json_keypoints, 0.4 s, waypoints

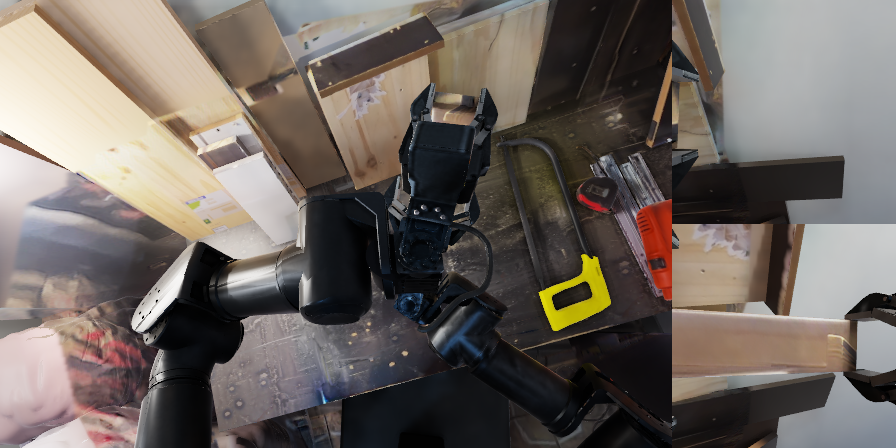R 508 -27 255, 94 -19 27, -20 -98 0, 107. L 542 -44 423, 96 -20 -20, -21 -98 0, 52. Camera 306 -3 852, 19 22 -96, 4 -98 -22
{"right": {"points": [394.9, -4.1, 223.1, 520.9, 34.5, 255.0, 495.3, -89.4, 255.6]}, "left": {"points": [426.6, -19.3, 447.4, 534.1, -78.8, 423.2, 549.0, -8.5, 423.5]}}

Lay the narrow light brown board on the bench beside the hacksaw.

{"right": {"points": [395.2, -7.3, 220.8, 521.9, 29.8, 252.1, 495.0, -93.9, 251.8]}, "left": {"points": [426.7, -19.3, 446.0, 538.4, -58.9, 421.7, 544.9, -28.3, 421.7]}}
